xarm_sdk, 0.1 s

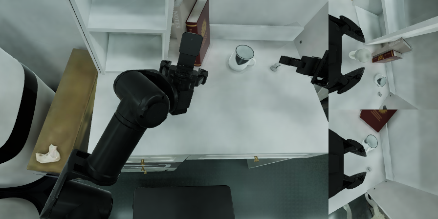R 597 -350 166, 72 -14 -68, -19 -98 1, 61. L 545 69 193, 78 -23 -59, -28 -96 1, 92. Camera 151 186 719, 40 -7 -91, -3 -100 6
right.set_servo_cartesian([597.4, -350.3, 165.7, 179.5, -47.4, -10.5])
right.set_gripper_position(559)
left.set_servo_cartesian([545.0, 69.3, 193.1, 179.5, -53.9, -15.7])
left.set_gripper_position(850)

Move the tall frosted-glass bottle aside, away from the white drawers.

right.set_servo_cartesian([597.3, -350.5, 165.6, 179.4, -47.3, -10.5])
right.set_gripper_position(568)
left.set_servo_cartesian([547.1, 68.0, 184.0, 179.7, -53.7, -15.8])
